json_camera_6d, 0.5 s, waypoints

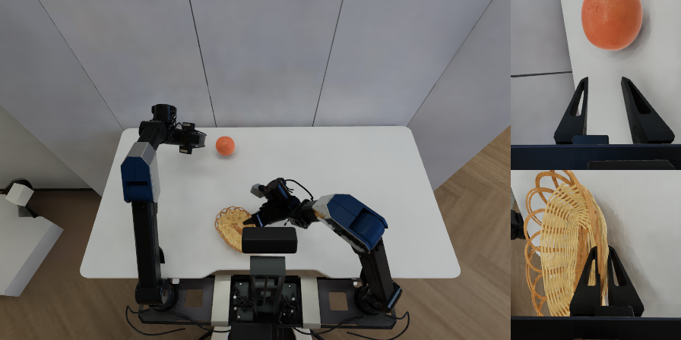R -28 172 946, -78 33 53, 50 -18 85, 10. L -198 -111 1058, 59 2 80, -14 99 8, 38. Camera 925, -2 -52 -86
{"right": {"position": [-0.028, 0.172, 0.946], "rotation": [-0.378, -0.925, 0.022, 0.497, -0.183, 0.848], "gripper": 0.010}, "left": {"position": [-0.198, -0.111, 1.058], "rotation": [0.793, 0.158, -0.589, -0.137, 0.987, 0.080], "gripper": 0.038}}

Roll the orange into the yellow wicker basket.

{"right": {"position": [0.017, 0.130, 0.939], "rotation": [-0.275, -0.960, -0.048, 0.695, -0.233, 0.680], "gripper": 0.000}, "left": {"position": [-0.193, -0.109, 1.067], "rotation": [0.793, 0.156, -0.588, -0.138, 0.987, 0.077], "gripper": 0.038}}
